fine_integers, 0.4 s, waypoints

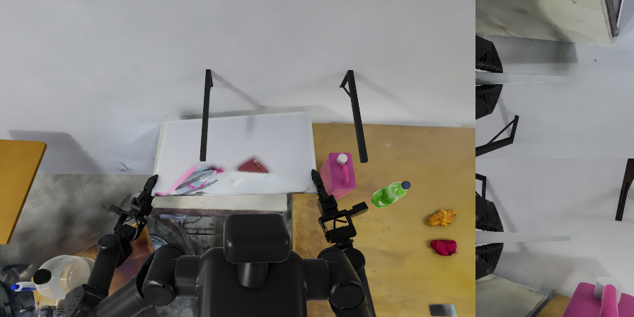R 383 -249 259, 95 25 -17, -12 -18 -98, 13. L 394 391 147, 93 -36 -6, 13 17 98, 13. Camera -2 25 1338, 38 2 -92, 2 -100 -1
38304,-24934,25900,-15560,10235,-10470,1349,39395,39060,14670,12828,10899,7579,1314

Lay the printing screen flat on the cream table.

38899,-24154,24481,-15290,10227,-10401,0,39883,40237,14303,12933,10731,7792,0
